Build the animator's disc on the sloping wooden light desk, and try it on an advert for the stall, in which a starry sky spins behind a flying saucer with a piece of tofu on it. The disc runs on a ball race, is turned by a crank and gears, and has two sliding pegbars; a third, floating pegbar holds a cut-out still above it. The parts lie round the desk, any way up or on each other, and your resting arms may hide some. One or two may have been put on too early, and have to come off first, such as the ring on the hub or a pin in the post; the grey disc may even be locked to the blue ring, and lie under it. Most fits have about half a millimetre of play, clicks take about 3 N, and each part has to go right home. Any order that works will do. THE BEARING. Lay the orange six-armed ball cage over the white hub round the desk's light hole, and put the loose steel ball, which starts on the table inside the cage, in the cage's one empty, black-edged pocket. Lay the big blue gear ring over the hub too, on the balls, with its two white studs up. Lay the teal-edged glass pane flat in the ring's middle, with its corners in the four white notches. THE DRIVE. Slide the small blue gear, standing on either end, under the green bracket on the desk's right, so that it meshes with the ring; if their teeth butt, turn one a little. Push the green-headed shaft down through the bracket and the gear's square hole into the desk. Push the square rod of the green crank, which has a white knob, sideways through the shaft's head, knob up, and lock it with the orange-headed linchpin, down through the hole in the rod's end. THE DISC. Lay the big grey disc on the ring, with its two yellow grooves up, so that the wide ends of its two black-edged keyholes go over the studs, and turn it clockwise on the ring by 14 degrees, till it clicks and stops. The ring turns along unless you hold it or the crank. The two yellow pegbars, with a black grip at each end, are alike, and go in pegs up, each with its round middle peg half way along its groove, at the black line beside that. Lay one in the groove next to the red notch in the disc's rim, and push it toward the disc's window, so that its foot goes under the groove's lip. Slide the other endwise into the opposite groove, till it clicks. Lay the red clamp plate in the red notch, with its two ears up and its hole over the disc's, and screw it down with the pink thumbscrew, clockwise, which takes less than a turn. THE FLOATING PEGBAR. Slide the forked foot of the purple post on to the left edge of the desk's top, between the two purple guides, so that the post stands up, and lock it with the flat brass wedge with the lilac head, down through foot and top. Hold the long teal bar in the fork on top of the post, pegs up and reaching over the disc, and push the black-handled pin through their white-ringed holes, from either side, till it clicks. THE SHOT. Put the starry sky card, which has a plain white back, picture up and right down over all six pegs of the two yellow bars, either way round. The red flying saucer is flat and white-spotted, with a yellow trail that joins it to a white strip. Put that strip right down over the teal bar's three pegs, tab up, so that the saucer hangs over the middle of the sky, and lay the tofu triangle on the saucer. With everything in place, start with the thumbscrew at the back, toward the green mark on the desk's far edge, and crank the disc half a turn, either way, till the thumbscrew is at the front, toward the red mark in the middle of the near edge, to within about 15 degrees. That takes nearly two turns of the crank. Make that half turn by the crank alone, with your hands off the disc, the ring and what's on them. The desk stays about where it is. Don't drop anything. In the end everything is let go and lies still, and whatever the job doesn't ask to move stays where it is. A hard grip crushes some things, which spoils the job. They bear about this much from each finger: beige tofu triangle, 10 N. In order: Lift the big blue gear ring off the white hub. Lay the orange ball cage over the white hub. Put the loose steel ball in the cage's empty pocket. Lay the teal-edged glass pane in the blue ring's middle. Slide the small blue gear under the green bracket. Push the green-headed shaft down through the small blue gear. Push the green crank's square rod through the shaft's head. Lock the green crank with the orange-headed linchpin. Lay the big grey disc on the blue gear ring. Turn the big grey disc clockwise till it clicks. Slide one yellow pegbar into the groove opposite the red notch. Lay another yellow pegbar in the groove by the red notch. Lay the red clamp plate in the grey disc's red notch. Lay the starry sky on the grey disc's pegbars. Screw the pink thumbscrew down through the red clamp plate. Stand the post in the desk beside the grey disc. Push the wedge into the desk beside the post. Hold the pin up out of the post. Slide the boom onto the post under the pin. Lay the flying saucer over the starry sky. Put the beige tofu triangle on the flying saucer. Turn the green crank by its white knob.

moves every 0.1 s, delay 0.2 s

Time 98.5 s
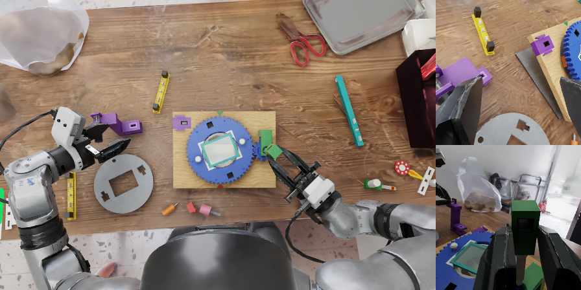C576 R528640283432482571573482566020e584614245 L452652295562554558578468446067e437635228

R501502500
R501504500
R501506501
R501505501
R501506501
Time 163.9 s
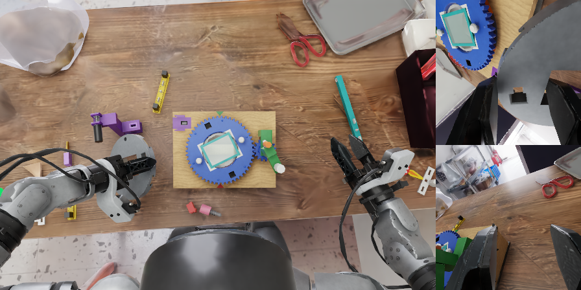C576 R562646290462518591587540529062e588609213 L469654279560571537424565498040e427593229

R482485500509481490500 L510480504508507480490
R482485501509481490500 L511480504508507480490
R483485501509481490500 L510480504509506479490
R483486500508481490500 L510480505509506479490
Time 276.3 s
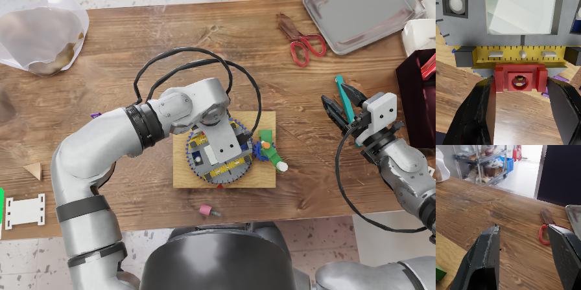C576 R559639312451517585586497550040e588600238 L499656299499600509409503458043e461597270

hold
L500501501500502499490
L500501500500502497490
L500502501500502496490
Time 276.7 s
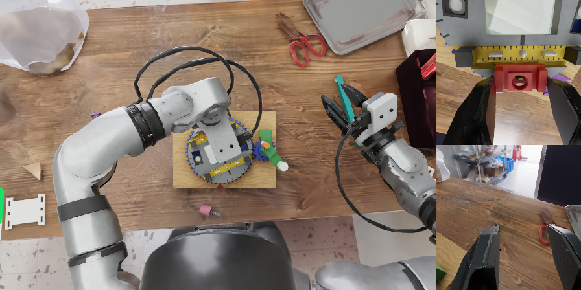C576 R559639312451517585586497550040e588600238 L499656300499600509408502460043e461598270

L500502500499502496490
L500502500499502496490
L499502500499502495490
L499502500499502495490
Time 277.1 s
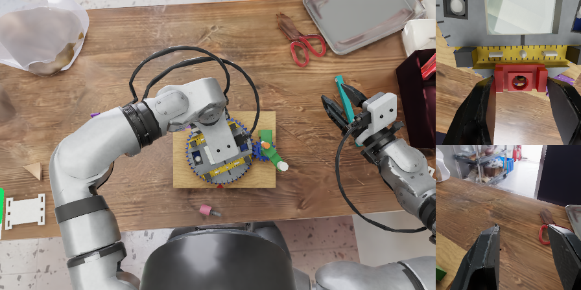C576 R559639312451517585586497550040e588600238 L500656300503600509407506463043e460598269

L499502500499501497490
hold
hold
hold
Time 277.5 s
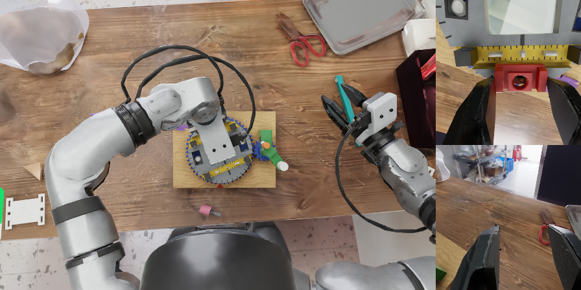C576 R559639312451517585586497550040e588600238 L499656300507599509407510464043e459598269

L500498499
L500496499500499501490
L499495499500497503490
L499495499501496505490
L501495499501496504490
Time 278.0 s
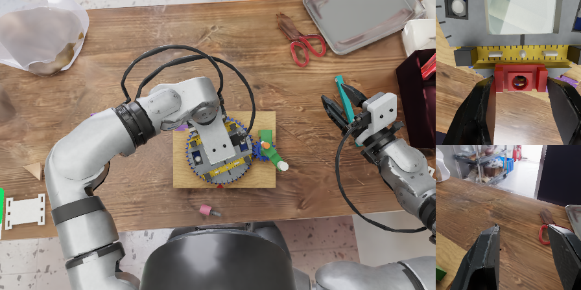C576 R559639312451517585586497550040e588600238 L499656300505599509408508463043e459598269

L501496498500496504490
L500497498500496504490
L500497498500497503490
L501497498
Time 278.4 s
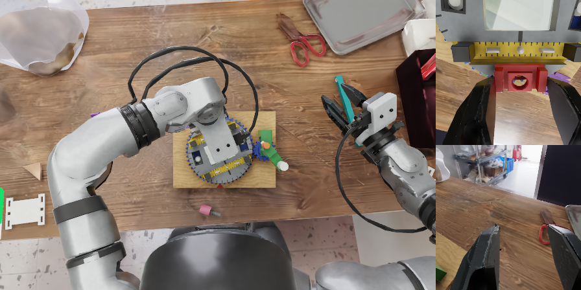C576 R559639312451517585586497550040e588600238 L499655300500599510409504458043e460597269

L502497498
L502497498
L502497498
L501498499
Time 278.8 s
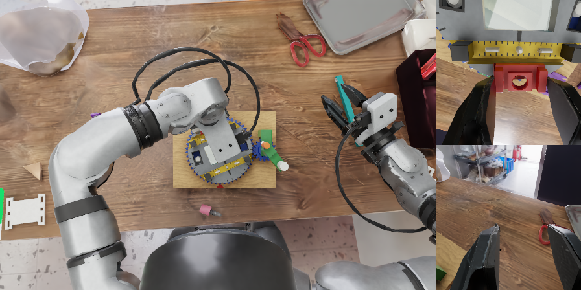C576 R559639312451517585586497550040e588600238 L498655300498599510410503457043e461597270

hold
hold
hold
L500502500
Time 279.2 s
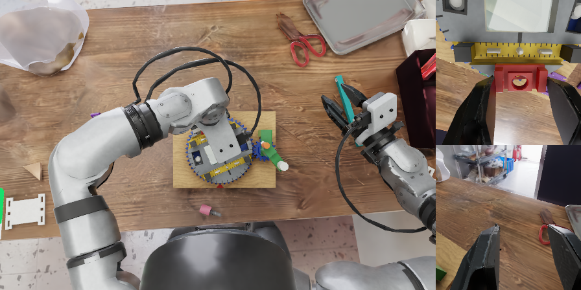C576 R559639312451517585586497550040e588600238 L499654299498599510410502457043e461597270

L499504500500499500490
L499504501
L499504501
L500503501
L500502500
hold
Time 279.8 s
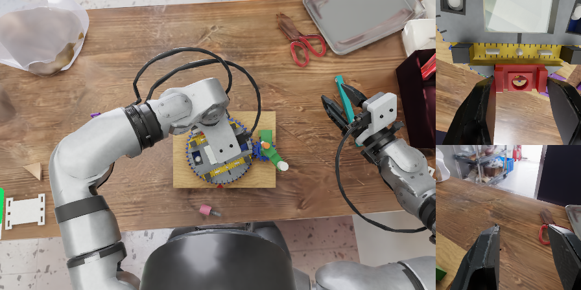C576 R559639312451517585586497550040e588600238 L499655299498600510410502456043e461597270

hold
hold
hold
hold
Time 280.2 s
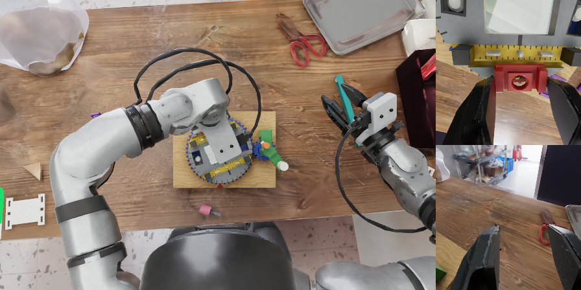C576 R559639312451517585586497550040e588600238 L499655299498600509410502456043e461597270

hold
L500500502500501500490
L500500503500502500490
L501499503500503501490
L503500502500504501490
L502500501500504501490
L502499501501503501490
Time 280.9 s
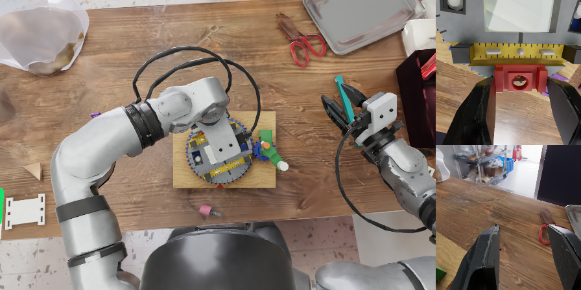C576 R559639312451517585586497550040e588600238 L499656300498600509409502458043e461597270

L502500501501503501490
L502500501
L502500501500503500490
L502500501500503499490
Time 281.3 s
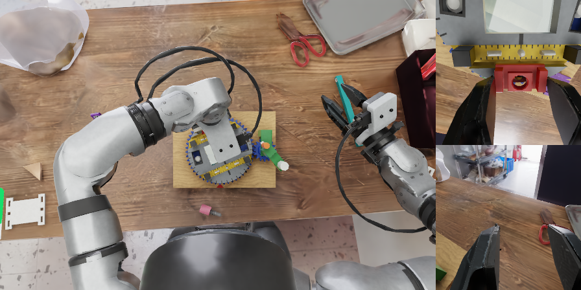C576 R559639312451517585586497550040e588600238 L499656300498600509408501461043e462597270

L502500501500503497490
L501501501500502496490
L501501501499502496490
L501501500499502496490
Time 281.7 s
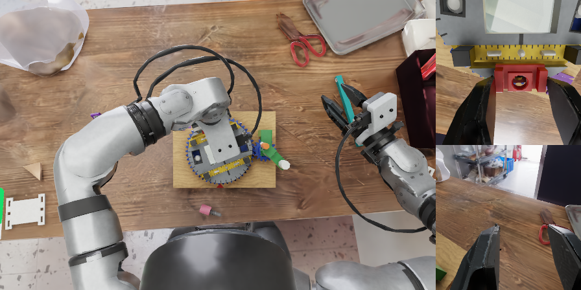C576 R559639312451517585586497550040e588600238 L500656300500600509407504464043e462598270

L501501500499502495490
L500501500499502495490
L500501500499502497490
hold
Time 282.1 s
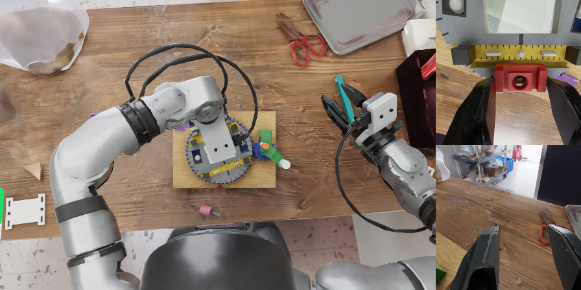C576 R559639312451517585586497550040e588600238 L500656300506600508406508466043e460598270

hold
hold
hold
hold
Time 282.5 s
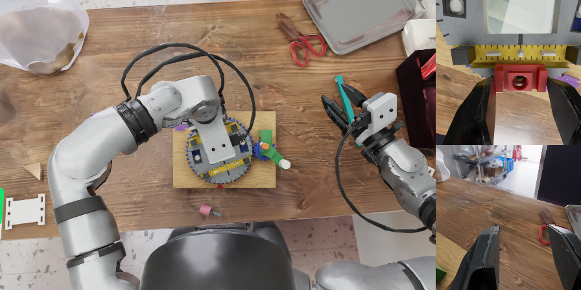C576 R559639312451517585586497550040e588600238 L500656300507599508406509467043e460598269

L501501500
L501501499
L501501498
L501501498
L501501497
L501501497
L501501496
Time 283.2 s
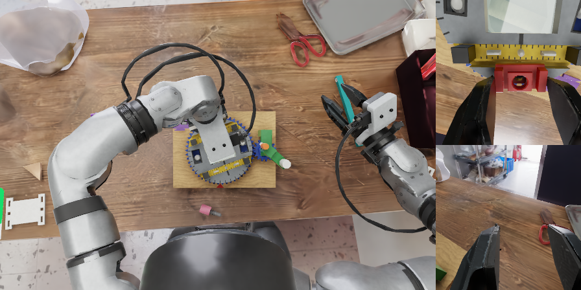C576 R559639312451517585586497550040e588600238 L500656300507599508406509466043e459598269

L501501496
L501501497
L500501500
hold
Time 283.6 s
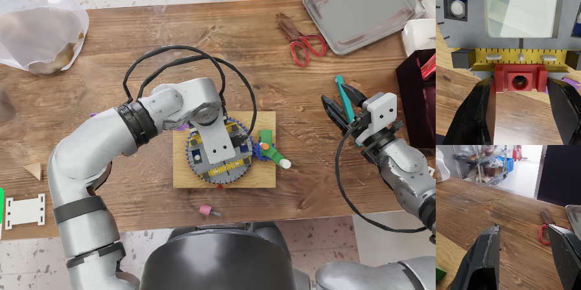C576 R559639312451517585586497550040e588600238 L500657299507599508406509466043e459599269

L500501500
L500501501
hold
hold
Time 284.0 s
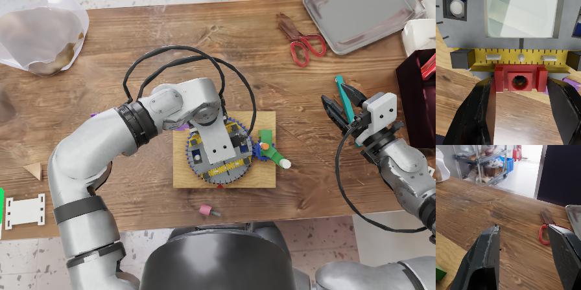C576 R559639312451517585586497550040e588600238 L500657300507599507406509466043e459599269

hold
hold
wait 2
L500501500500500501514
L500501500500500501513
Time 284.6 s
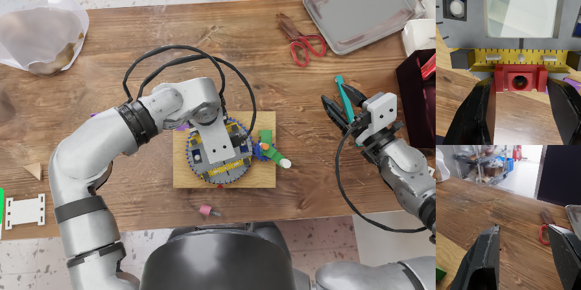C576 R559639312451517585586497550040e588600238 L500657300507599507406509467043e460599269

L499501500500500501510
hold
hold
hold
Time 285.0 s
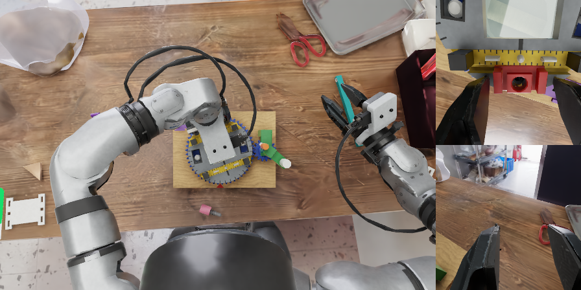C576 R559639312451517585586497550040e588599238 L500657300506600507406509467054e459598269

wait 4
R494499487500497498500 L499489500
R488498475500493496500 L498480499
R483497466499487492500 L493478486496501498500
R482496465499484490500 L490480472491502496500
R487498475499487492500 L493487475492502496500
R487499476498486492492 L495498473491503496500
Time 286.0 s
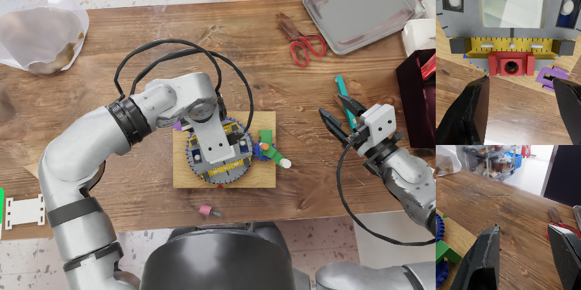C576 R556637303444522579580489560040e588595235 L496651297506600505406508466054e456596268

R488499475497484490492 L493507470490503495500
R488499471497482487495 L492514470490502495505
R488501471497481487500 L496519473491503496505
R489501472497480487500 L500520483494502498500
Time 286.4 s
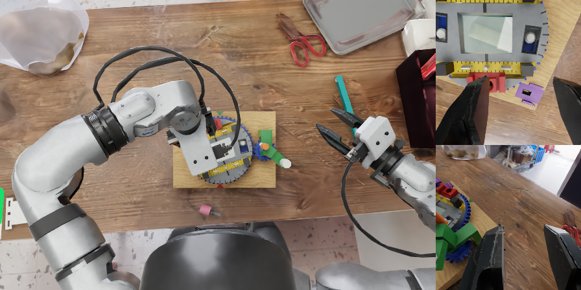C576 R551635294433531567565481574033e587588233 L492652288510599496406508467056e450596265

R489501474497480487500 L501519491497501499500
R489502476497481487500 L501512497
R490503476497481487500 L501507498
R490504477497481487500 L502503498
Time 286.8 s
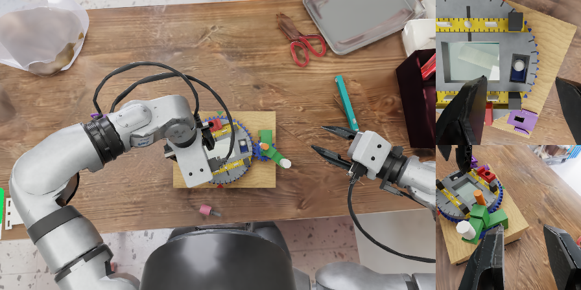C576 R547635286424544549541474587032e585583232 L492657284512599491406508468059e448598264

R490505478497482487500 L502502498
R491508482498484488500 L501502498
R492509485498486490500 L501502498
R492512490498489492500 L501501498
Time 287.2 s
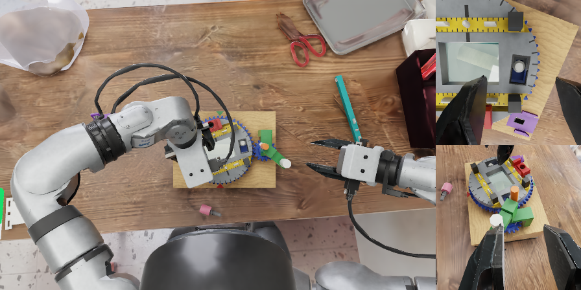C576 R544636278423556530516471594032e584580231 L492658284512599491406508468059e448598264

R492513493498492494500
R494511496498495496500
R496509498499498497500
R497509500
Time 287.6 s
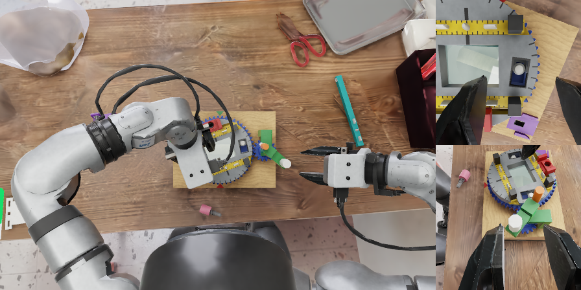C576 R541639276425562521503472596032e585581231 L492658284512599490406508468059e448599264

R497508501
R498507501
R498506501
R498506501
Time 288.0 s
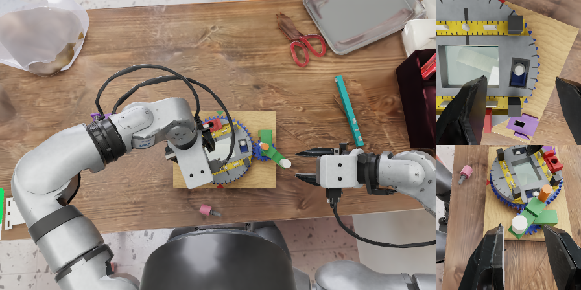C576 R540642276425563520502472596032e586583232 L492658284512599490405508468059e448599264

R498506501
R498505501
R499503500
hold
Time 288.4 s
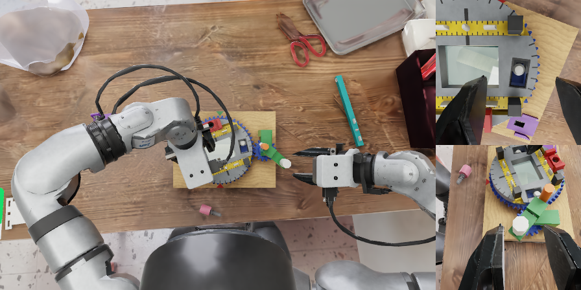C576 R539643276425563520502472596032e586584233 L492658284512599490405508468059e448599264

hold
hold
R498506501 L501506500
R496510502 L502511499
R496509502 L501510500
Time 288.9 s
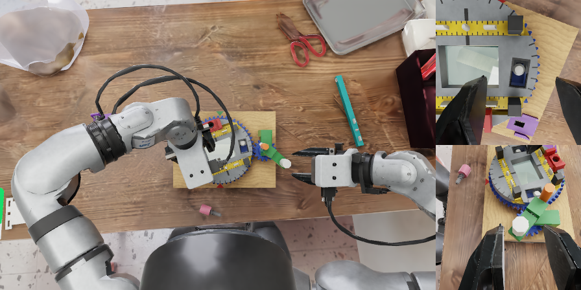C576 R539644277425563520502472596032e586586234 L492658283512599490406509468059e448599264

R498507503 L500509500
R498506503 L500508501
R497506503 L499508501
R498506502 L499507501
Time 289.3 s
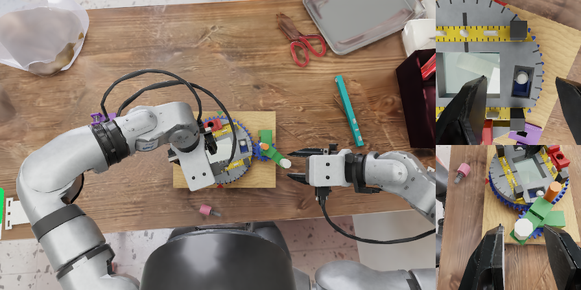C576 R537647277425563520502473596032e587588235 L493662283513599490405509469059e449601265

R499504502 L499505500
R499504502 L499505500
R499505502 L499506500
R498505502 L499507500
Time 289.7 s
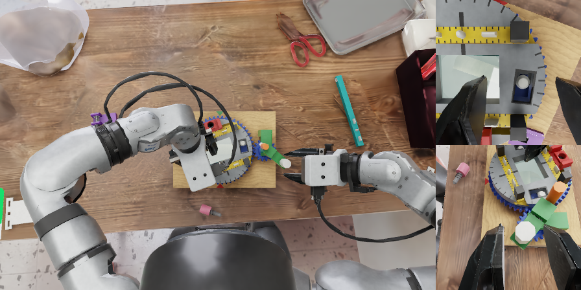C576 R536648277425563520502473596032e587590236 L493663283513599490405509469059e449602265

R499504501 L499505500
R500502501 L499503501
hold
hold
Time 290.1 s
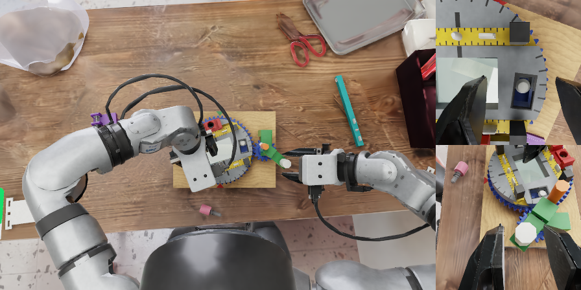C576 R536649278425563520502472596032e587591236 L494665283513599490406509469059e449602265

hold
R499501499500499500468 L499501499500501500460
R500500499500499500468 L499501500500500500460
R500500500500500500482 L499500500500500500460
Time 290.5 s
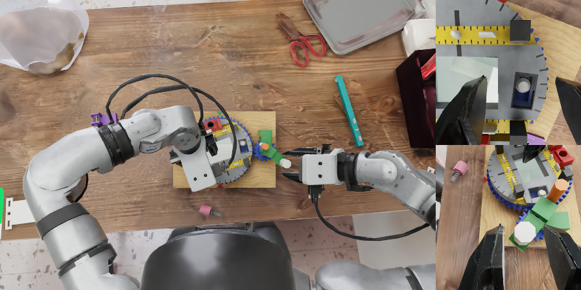C576 R536650278425563520502472596018e587591236 L493665283513599490405509469044e450602265

R500500500500500500485 L500500500500500500461
R500500500500500500485 L500500500500500500461
R500500500500500500485 L500500500500500500461
hold
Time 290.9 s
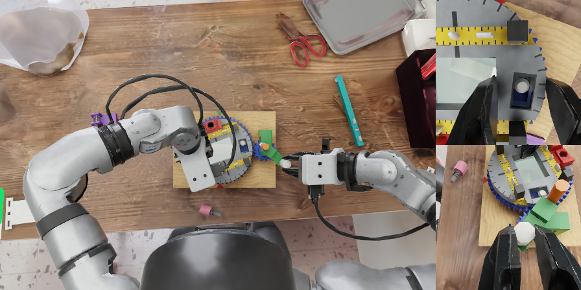C576 R536650278425563520502472596016e587591236 L493665283512599490405509469040e450602265

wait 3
L500499502500503501490
L500499504500506502490
L500499504500506502490
L500499503500505501490
L499499502500506501490
L499499503500506502490
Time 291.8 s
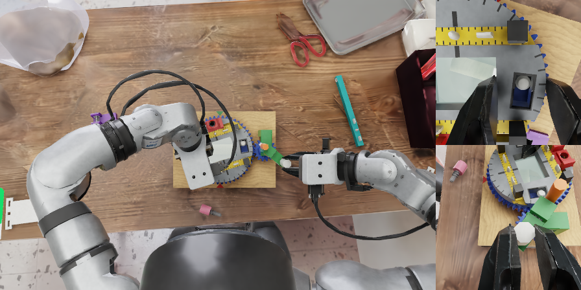C576 R536649278425563520502472596016e587591236 L493665284511599489404507474040e451602266

L500499503500506502490
R500501498 L500499502501505501490
R499502498
R499502498
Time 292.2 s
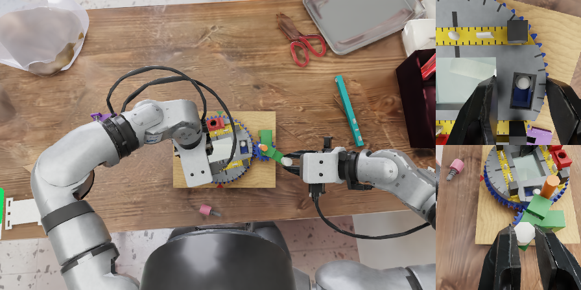C576 R536649279426563522503470595015e587591236 L493665285509599488402506479040e452602267

R499502497
R498502497
R499502497
R499502497
R499502497
R498502497498499500517 L500499501501501501521
R498502497498499500517 L500499501501501501521
R499501498499500500513 L501499501500501500517
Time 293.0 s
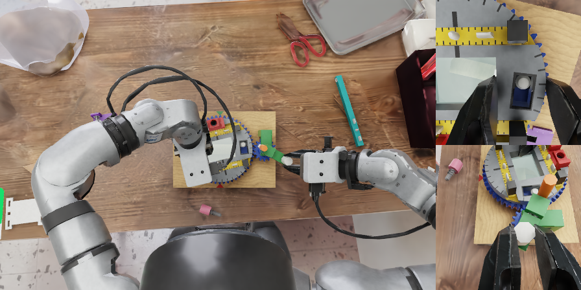C576 R536649279426563522503471596018e587591236 L493665285509599488402506480042e452602267

hold
hold
hold
hold
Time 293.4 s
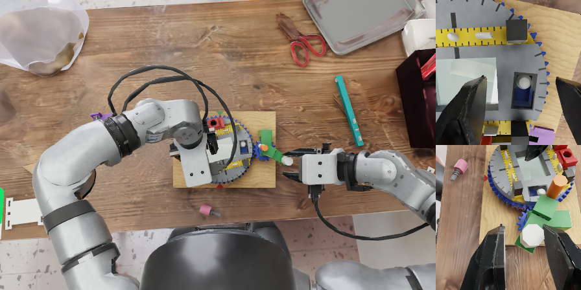C576 R536650278426564520502473596031e587590236 L493665285508599488402506481059e452602267

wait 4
R504489497 L498487500
R509480495 L497474500
R513477496497505503500 L486472495497493496500
R515481499495510506500 L476478489495487493500
R512489501495510505500 L479487490495488493500
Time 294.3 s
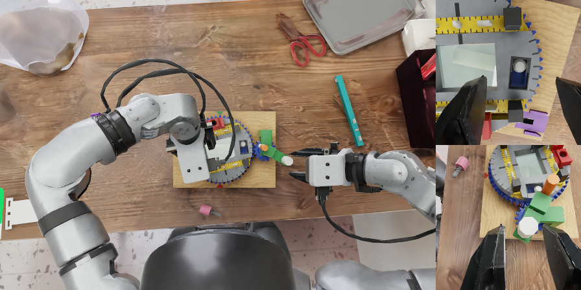C576 R540645277427565521502472596031e586586234 L491658286509599490402507479059e449599265

R512499506494513505500 L480492488495488493500
R513507509493516505500 L474496487495485492500
R511507508494514503500 L479498489496488494500
R512511509493515503500 L481501488496488494515e481505479
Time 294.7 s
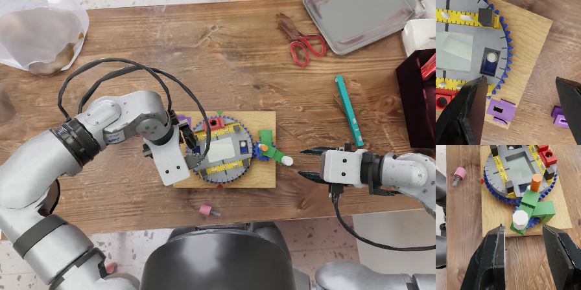C576 R543643278426562527516478596031e586583232 L479654284518598489409512460059e440597258

R514514511492517504500 L475502486495485493515e480506474
R512512508494514504500 L479500491496487495507
R513514509494514503500 L480499491497488496500
R514517511493516504500 L475502489497484496500
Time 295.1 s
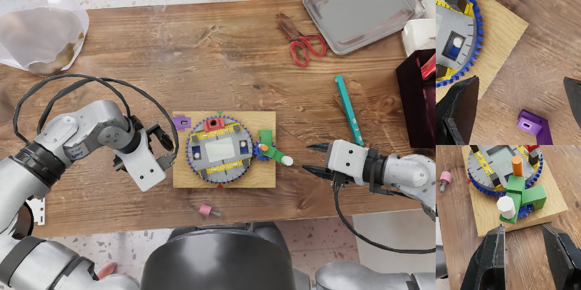C576 R546646281429561534532485593031e586585233 L469654280525596489419515444073e433597248

R512515510493514503500 L478502490497486496500
R514517510493515503500 L479504489496486497500
R515520512492516503500 L473505488496484498500
R513517510494513503500 L476505489496485498500
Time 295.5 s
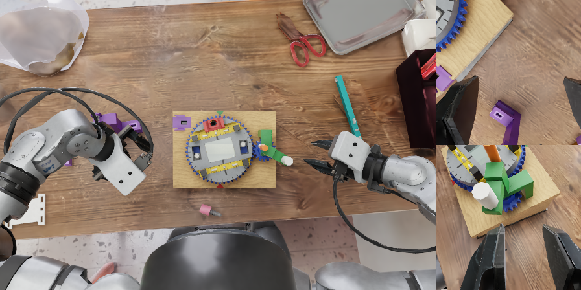C576 R549650284432561541546493588031e587588234 L462654278529595492428517432073e429596241

R514517510494512502500 L476506489497485499500
R515517511494512502500 L471507488496483500500
R512515508495510501500 L474506489497485500500
R512513509496509501500 L474506489497485501500
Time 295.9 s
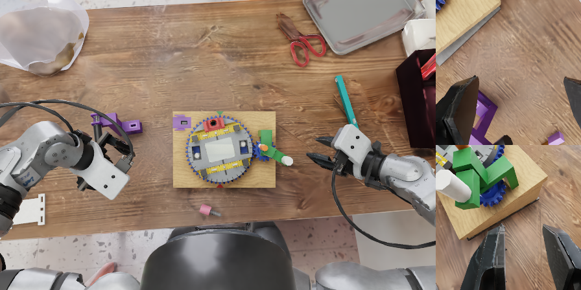C576 R553656288436561546558501581031e588593235 L451655274530595496443514419073e427595235

R512514509496508502500 L469508487497483503500
R511513508497507501500 L473507489497485502500
R512511507497506500500 L472508489497485503500
R511511507498504501500 L467510487497483505500
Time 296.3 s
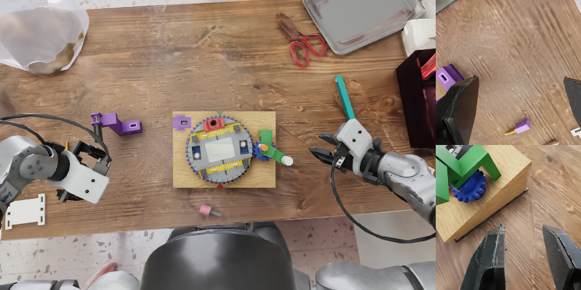C576 R556661291439562550566504575031e588597237 L441656271527596499457511410073e427594229

R509510506498503501500 L471509488497485505500
R506506504 L469510487497485506500
R503502502 L464511486497484508500
R502502500 L467510486497485508500
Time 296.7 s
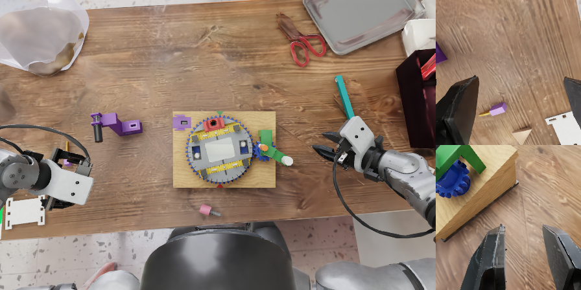C576 R559663293441562551568505573031e588600238 L432658269522597502472509404073e427593226

R501502500 L466511486497486509500
L462513484496486511500
L465512484496487510500
L464512483497487511500
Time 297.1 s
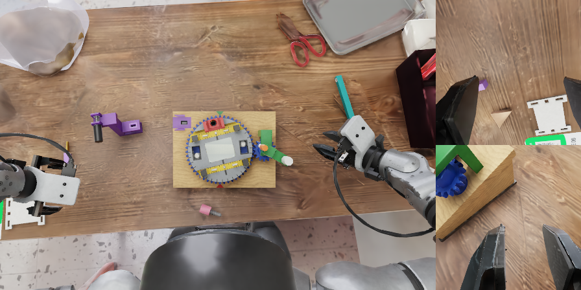C576 R559664293441563551568505573031e588600238 L421661266512599504487505401073e427593225

L461514482497487513500
L463513482496488513500
L463515483496490513500
L466516484496491512500
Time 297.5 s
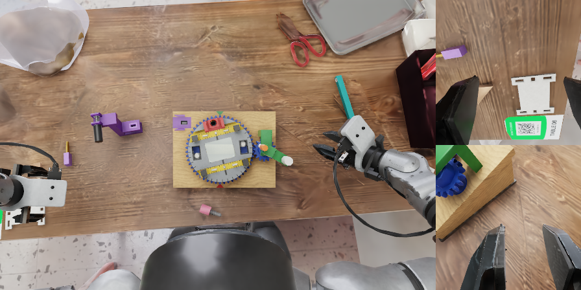C576 R559664293441563551568506573031e588600238 L409664262498600503500503400073e427593225

L469514484496492511500
L474513484497493509500
L478513485497495508500
L480513485497496507500
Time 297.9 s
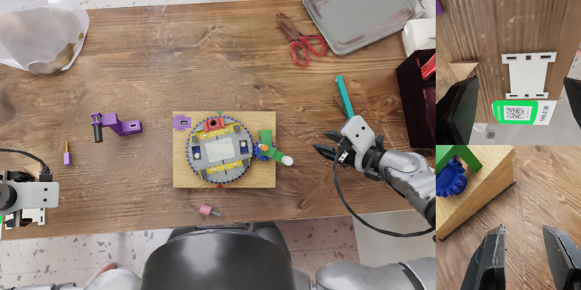C576 R559664293441563551568506573031e588600238 L401669261487599501507502400073e426595227

L483510486497496506500
L487510487497497504500
L490510488497498503500
L492509488497498502500
